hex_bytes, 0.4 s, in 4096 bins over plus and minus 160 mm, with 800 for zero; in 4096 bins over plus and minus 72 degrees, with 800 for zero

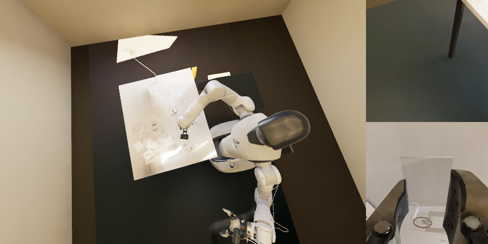R 10 1260 246, -1 100 1, -99 -1 10, 28. L 231 985 -397, -94 27 19, 19 -1 98, 126. Camera 1307, 0 97 23, 100 0 0

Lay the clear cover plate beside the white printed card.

74C7AD78A8067FE8DBDC7800800800800800800000
